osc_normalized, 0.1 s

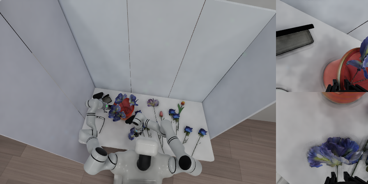R 274 24 46, -5 -4 -100, 64 -77 0, 25. L 473 270 157, 35 -31 -89, 16 -91 38, 21. Camera -92 32 1361, 53 2 -85, 5 -100 1

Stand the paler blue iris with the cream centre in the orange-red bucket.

[-0.006, -0.008, -0.052, 0.000, 0.000, 0.000, 0.23, 0.000, 0.000, 0.000, 0.000, 0.000, 0.000, 1.00]
